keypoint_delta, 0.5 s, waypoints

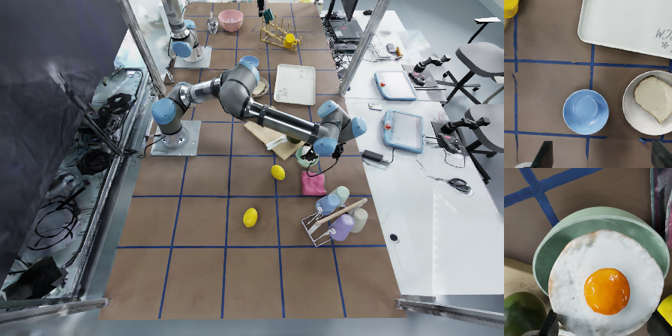R 269 924 614, -50 85 18, -33 0 -94, 81. L 48 631 1350, 2 100 4, 6 4 -100, 88. Camera 1010, 0 87 49, 100 -1 0

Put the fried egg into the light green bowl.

R500514502487500462513500538
